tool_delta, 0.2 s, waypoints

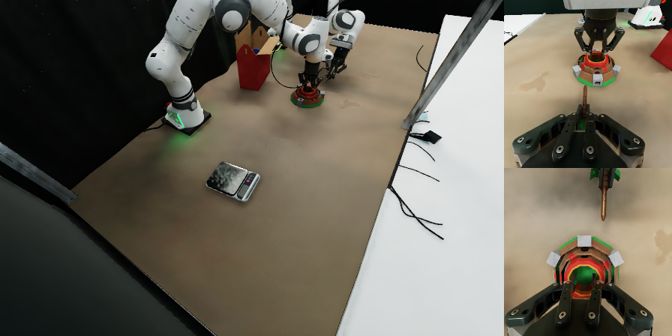R 277 718 1085, 0 100 0, 80 0 -60, 37. L 426 718 1215, -44 70 -55, -79 -1 61, 15. Camera 771, -5 80 60, 100 6 0

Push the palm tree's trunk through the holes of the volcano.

R499498514500500500540 L495515508501502500486
